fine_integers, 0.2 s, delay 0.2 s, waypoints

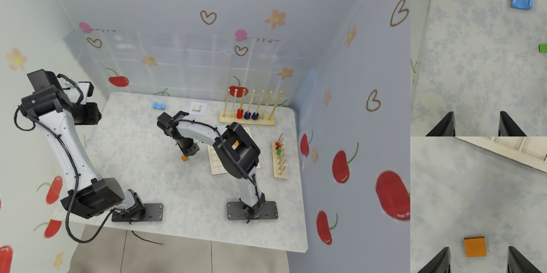R 252 17 78, 14 -14 -98, -88 -47 -6, 44. L 260 331 325, 51 1 -86, 1 -100 -1, 34. Camera -168 -46 914, 50 0 -87, -1 -100 -1
25165,1750,7767,26384,-15925,2914,4385,25986,33122,32526,-30198,-115,-8296,3417

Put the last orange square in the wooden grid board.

24371,5902,4547,26641,-15302,3208,4384,25957,33083,32460,-30148,-14,-8294,3288
